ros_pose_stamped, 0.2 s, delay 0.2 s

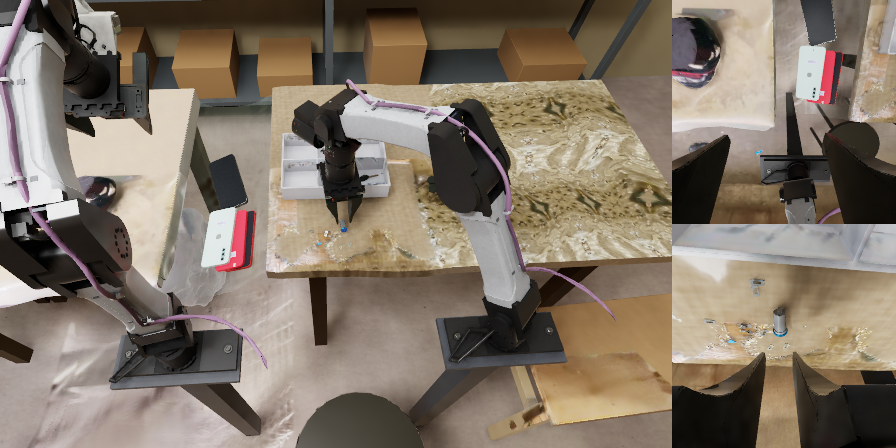R 260 -15 49, -3 -2 -100, 10 -100 2, 24. L 278 349 304, 47 2 -88, 2 -100 -1, 87. Camera -240 40 777, 55 -4 -83, -6 -100 1
right_pose: {position: {x: 0.2600, y: -0.0150, z: 0.0489}, orientation: {x: 0.999, y: 0.049, z: -0.014, w: 0.011}}
right_gripper: {position: 0.0244}
left_pose: {position: {x: 0.2776, y: 0.3486, z: 0.3037}, orientation: {x: -0.970, y: -0.008, z: -0.244, w: 0.007}}
left_gripper: {position: 0.0869}

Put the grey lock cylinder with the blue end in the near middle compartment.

right_pose: {position: {x: 0.2712, y: -0.0140, z: 0.0427}, orientation: {x: 0.999, y: 0.038, z: -0.004, w: 0.003}}
right_gripper: {position: 0.0239}
left_pose: {position: {x: 0.2777, y: 0.3486, z: 0.3040}, orientation: {x: -0.970, y: -0.008, z: -0.244, w: 0.007}}
left_gripper: {position: 0.0870}
